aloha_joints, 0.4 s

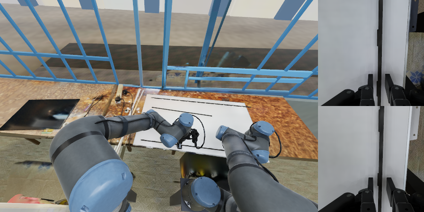R joints -115 -81 -137 -52 88 67, 254 -531 90, 0 -3 -100, -100 5 0, 21. L joints -131 -101 -119 -50 89 51, 275 -161 79, 0 -2 -100, -100 5 0, 19. Camera -80 -30 899, 64 3 -77, 8 -100 3
[-2.292, -1.754, -2.068, -0.876, 1.552, 0.890, 0.22, -2.012, -1.411, -2.388, -0.900, 1.544, 1.171, 0.24]

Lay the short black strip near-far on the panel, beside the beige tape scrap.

[-2.292, -1.716, -2.038, -0.940, 1.553, 0.890, 0.57, -2.012, -1.365, -2.345, -0.990, 1.544, 1.171, 0.57]
